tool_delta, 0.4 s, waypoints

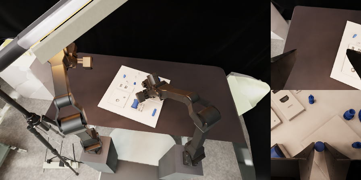R 97 799 519, -27 83 49, 88 0 48, 13. L -280 566 533, 0 82 58, 100 0 1, 86. Camera 848, 2 83 56, 100 -3 0

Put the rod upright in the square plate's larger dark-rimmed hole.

R515498477500500500487 L500500500500500500500
